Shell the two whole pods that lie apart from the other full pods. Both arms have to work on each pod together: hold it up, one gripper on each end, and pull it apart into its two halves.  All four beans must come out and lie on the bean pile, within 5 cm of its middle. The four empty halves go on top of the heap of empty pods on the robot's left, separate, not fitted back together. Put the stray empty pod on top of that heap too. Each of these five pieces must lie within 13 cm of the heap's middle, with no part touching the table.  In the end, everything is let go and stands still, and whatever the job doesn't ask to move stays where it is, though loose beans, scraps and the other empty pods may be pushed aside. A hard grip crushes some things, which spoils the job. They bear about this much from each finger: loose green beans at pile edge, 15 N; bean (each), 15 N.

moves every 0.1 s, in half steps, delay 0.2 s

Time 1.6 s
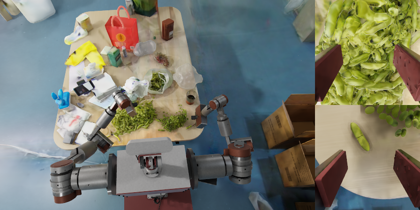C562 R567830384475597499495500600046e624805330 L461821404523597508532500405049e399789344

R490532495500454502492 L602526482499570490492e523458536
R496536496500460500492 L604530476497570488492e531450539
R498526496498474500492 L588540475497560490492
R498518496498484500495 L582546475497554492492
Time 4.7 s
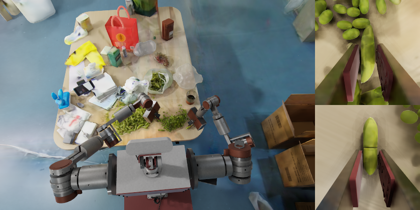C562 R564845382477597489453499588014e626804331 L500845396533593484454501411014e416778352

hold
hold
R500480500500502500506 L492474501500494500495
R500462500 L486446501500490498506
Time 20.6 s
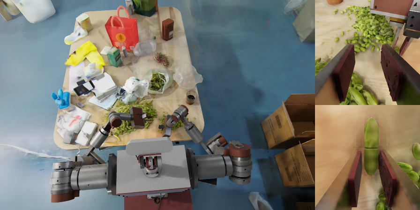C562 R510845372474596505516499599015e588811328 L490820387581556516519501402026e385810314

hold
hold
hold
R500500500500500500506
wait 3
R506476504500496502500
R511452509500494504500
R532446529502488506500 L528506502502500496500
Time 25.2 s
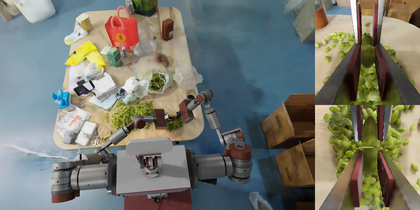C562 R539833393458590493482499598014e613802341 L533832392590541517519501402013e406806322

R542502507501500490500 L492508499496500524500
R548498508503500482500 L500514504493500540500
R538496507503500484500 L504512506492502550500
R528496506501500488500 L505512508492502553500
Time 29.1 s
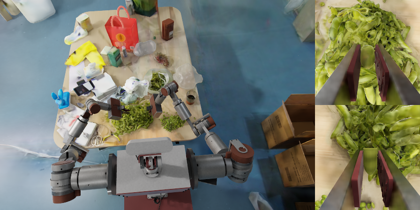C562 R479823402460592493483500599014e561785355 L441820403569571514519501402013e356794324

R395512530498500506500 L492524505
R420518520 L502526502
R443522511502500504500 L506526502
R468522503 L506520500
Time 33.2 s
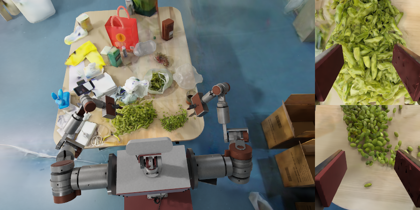C562 R559815397455589492482499598050e617798345 L435811399558581512518501402050e351787330

hold
hold
hold
hold
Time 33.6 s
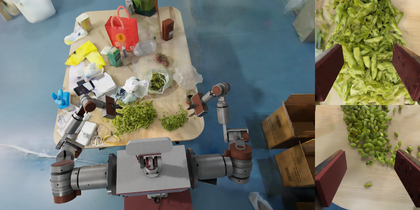C562 R559815397455589492482499598050e617798345 L435811399558581512518501402050e351787330

hold
hold
hold
hold
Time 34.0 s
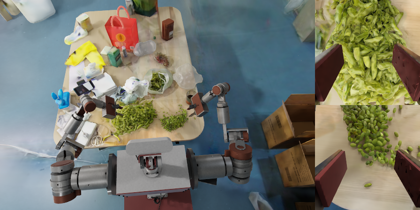C562 R559815397455589492482499598050e617798345 L435811399558581512518501402050e351787330

done
